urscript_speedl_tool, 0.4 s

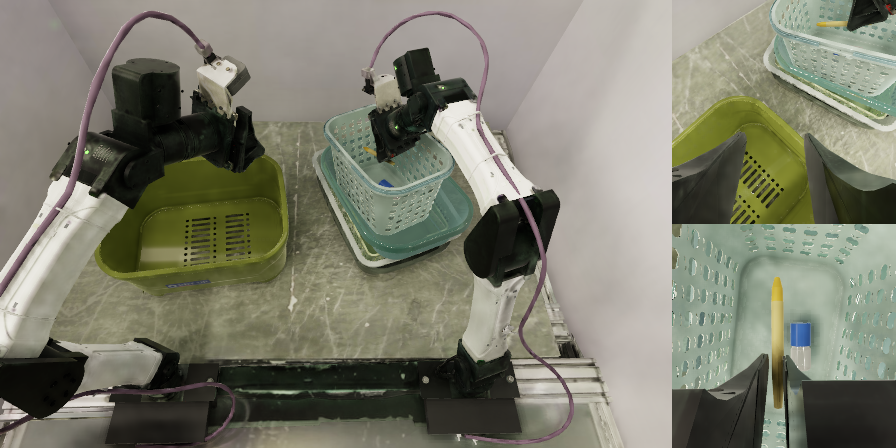R 126 636 565, -36 83 43, 81 5 58, 9. L -130 485 452, 56 42 71, 79 -1 -62, 45. Camera 853, 3 86 51, 100 -4 0

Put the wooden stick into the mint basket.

speedl(in_tool([-0.065, -0.002, 0.086, 0.00, -0.14, 0.03]), a=5) # right
rq_move(255) # right
speedl(in_tool([0.000, 0.000, 0.000, 0.00, 0.00, 0.00]), a=5) # left
rq_move(131) # left
